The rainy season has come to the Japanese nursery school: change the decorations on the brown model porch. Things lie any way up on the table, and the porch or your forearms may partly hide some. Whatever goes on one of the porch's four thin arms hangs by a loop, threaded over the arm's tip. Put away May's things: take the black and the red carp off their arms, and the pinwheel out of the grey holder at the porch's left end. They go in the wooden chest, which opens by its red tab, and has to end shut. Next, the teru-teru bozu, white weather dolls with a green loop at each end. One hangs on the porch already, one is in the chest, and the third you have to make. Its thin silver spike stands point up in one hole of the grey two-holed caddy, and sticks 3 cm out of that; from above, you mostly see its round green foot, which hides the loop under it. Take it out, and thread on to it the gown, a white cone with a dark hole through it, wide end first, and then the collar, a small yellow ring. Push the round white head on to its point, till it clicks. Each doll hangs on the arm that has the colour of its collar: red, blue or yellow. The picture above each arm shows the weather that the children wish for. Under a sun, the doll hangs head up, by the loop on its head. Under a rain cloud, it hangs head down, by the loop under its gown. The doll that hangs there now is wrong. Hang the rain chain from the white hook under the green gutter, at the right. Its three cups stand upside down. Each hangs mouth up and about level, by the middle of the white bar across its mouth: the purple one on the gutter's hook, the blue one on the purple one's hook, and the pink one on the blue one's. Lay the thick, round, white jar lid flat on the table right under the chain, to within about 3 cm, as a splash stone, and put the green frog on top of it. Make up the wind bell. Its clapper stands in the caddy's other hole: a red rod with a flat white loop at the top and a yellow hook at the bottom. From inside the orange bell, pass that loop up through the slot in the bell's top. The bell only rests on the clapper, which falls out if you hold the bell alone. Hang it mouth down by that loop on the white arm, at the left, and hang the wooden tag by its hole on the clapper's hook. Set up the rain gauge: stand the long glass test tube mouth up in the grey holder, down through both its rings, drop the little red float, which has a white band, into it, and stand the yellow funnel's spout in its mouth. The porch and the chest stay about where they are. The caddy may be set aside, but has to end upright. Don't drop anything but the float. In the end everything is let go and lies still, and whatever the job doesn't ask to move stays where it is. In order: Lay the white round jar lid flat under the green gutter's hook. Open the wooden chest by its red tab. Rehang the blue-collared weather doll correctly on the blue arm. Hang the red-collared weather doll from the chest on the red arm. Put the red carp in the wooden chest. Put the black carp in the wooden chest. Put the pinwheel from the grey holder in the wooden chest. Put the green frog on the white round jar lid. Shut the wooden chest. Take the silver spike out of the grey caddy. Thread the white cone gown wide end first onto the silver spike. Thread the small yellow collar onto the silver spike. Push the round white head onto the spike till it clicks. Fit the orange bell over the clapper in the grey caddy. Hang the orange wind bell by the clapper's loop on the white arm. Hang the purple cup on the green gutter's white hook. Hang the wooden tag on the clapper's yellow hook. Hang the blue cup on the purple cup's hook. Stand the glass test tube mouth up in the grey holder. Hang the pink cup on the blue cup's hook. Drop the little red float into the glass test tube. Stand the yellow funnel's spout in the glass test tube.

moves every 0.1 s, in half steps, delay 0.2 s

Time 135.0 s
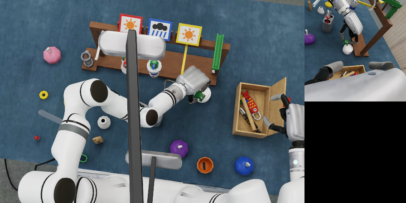C575 R587779319435557550534462586052e614716266 L540820343538588471561499579032e458729316

L511500507498496498490
L511500507
L509500507498496498490
L511500507
L511500505498496498490
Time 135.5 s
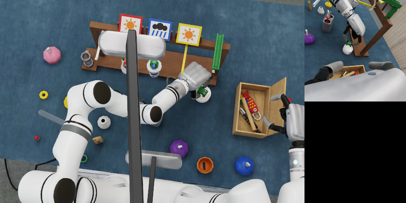C575 R587779319435557550534462586052e614716266 L542820347540587472558499581032e460729316

L506500499
L504500496
L504500498
L504500498
L504500496
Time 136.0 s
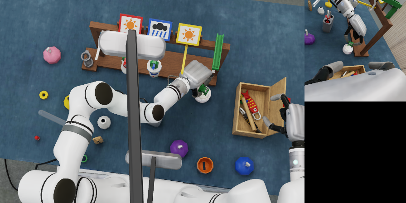C575 R587779319435557550534462586052e614716266 L543820348541586472557500582032e461730315

L502502496
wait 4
L500510500500502500490
L500518500500504500490
L498522500500504502490
L496518500
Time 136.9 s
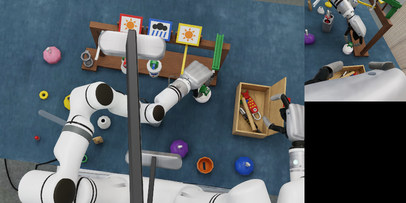C575 R587779319435557550534462586052e614716266 L543821347541586471558500581032e461731315

L496516500500504500490
L496512500
L496512500
L498514500500502502490
L498514500
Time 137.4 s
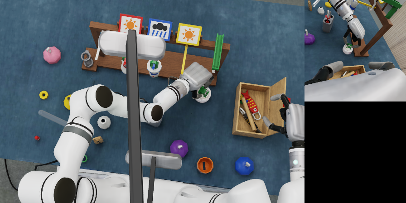C575 R587779319435557550534462586052e614716266 L543825347541586470560499580032e461734314

L498508500
L498504500
L496502500500502500520
L496502500500502500520
L496502502500500500515
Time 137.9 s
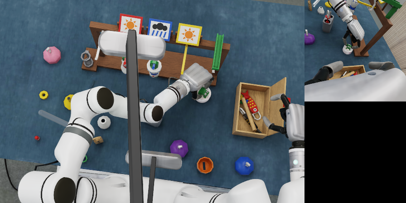C575 R587779319435557550534462586052e614716266 L543826347540587470561500579032e461735313

L498500502500500500505
hold
hold
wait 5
R527508509493492509492 L487474510
R554514516484484518492 L476448519
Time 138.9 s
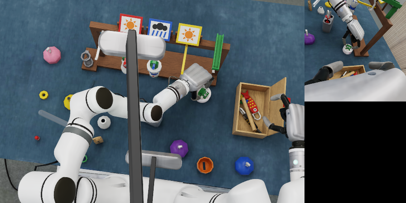C575 R587779319435557550534462586052e613715267 L543827347540587469561500579041e459734314

R550514512487490506500 L480458520
R542512511488490503500 L475468489504500498517
R544512513485486514500 L463466462506500495517
R548510515487486510500 L464466468507500495509
R544512511489488507500 L466468466507500495500
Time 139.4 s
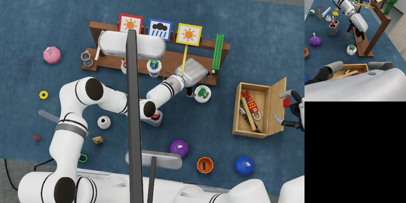C575 R598781323421550536529478593051e613710268 L536816346541586471561497579053e453727318

R546512513487488512500 L461468456509500495500
R548512513485486512500 L458468450509500495500
R543524509485486510500 L455466455509500493500
R537532506485486510500 L453464461509500493500
R532538502483486510500 L450464466509498493500
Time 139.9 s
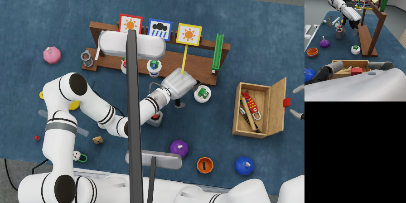C575 R610783327412543521520492598051e613714268 L526807335546586478561487578054e443726319

R518526500491490505500 L447464474509498493500
R502514498 L441464481507496493500e459492497
R496504498 L440462485507496493500e459490497
L437466493507496495500
L434470502507494495500
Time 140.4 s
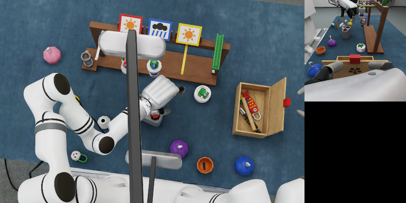C575 R614788327409540513514500599050e613724266 L512798329552584485558477578054e432726318

L434472506507492495500
L432478508506492495500
L431482510506492497500
L429484512508490497500
L429486510506490497500
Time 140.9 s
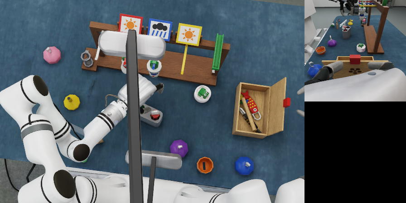C575 R614788327409540513514500599050e613724266 L495791330556583494553470580054e418723314

L427490510506490497500
L429490510506490497500
L426492508506490499500
L426492506506490499500
L426492504506488499500
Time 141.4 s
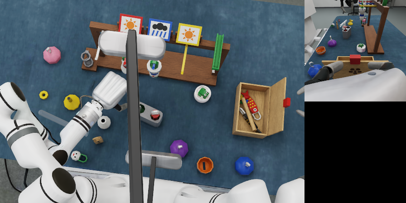C575 R614788327409539513514501599050e613724266 L477788333559581503544465582054e406720308

L428488504506490497500
L428486502506490497500
L426486503506490499500
L428486500506490497500
L428484502506490497500
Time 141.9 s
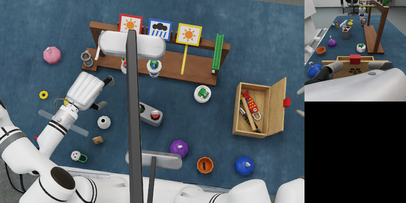C575 R614788327409539513514501599050e613724266 L459785333561579512536460584054e397717301

L430484500506492497500e482486480
L428484500506492499500e484486480
L428486500506490499500
L434486502506492497500
L458490501504496500500
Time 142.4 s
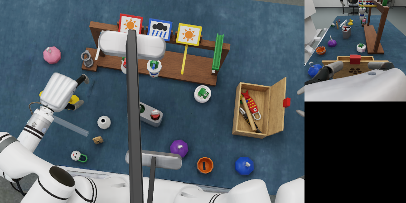C575 R614788327409539513514501599050e613724266 L440781333562576520527455585054e392713295

L466494500504496502500
L468494498502496498500
L466494500502494500500
L472494501e485494476
L478496501502498500500e485494476
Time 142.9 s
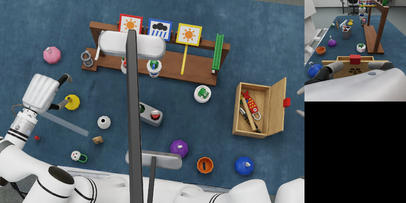C575 R614788327409539513514501599050e613724266 L430779333562575525523453585054e388712290

L482496500502498500500
L488498501
L488496501502498498500
L486496502
L486496502
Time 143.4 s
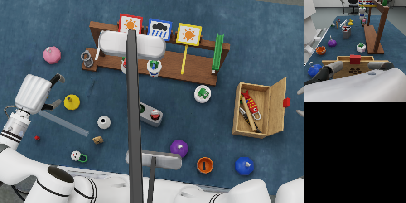C575 R614788327409539513514501599050e613724266 L426778333562574526521452585054e386711287

L490498501502498500500
L494498501e494498487
Le495498489
hold
hold
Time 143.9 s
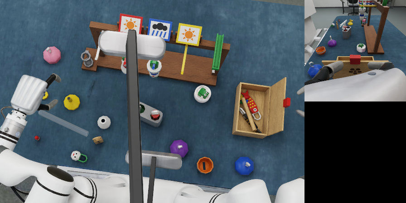C575 R614788327409539513514501599050e613724266 L424778333562573527520451585054e386711285

hold
R486506502
R476512503
R476510505
R484506504
R488504503
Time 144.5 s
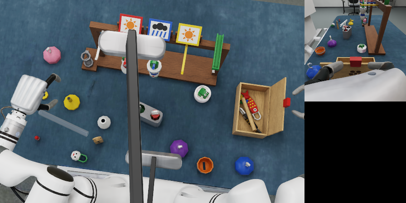C575 R610790327409539512513501599050e612723268 L424778333562573528520451585054e385710285

R494502503
R494502503502502498491
R493504505502502498491
R491502505
R491502505
